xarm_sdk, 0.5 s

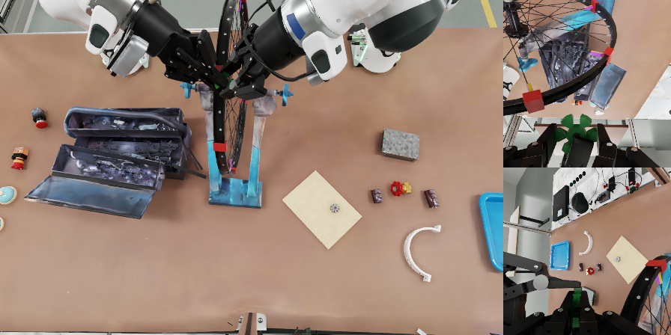R 508 -44 585, 29 71 -64, 1 -67 -74, 9. L 502 -28 580, 2 -67 -75, 100 2 0, 48. Camera 842 25 1062, -33 -2 -94, 0 100 -1
right.set_servo_cartesian([507.7, -44.2, 584.5, -130.9, -11.7, -12.6])
right.set_gripper_position(91)
left.set_servo_cartesian([502.4, -28.5, 579.5, -180.0, 41.8, 91.4])
left.set_gripper_position(462)

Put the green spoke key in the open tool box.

right.set_servo_cartesian([507.9, -44.4, 584.5, -130.9, -11.7, -12.8])
right.set_gripper_position(33)
left.set_servo_cartesian([501.5, -30.6, 580.4, -179.3, 42.3, 91.3])
left.set_gripper_position(69)
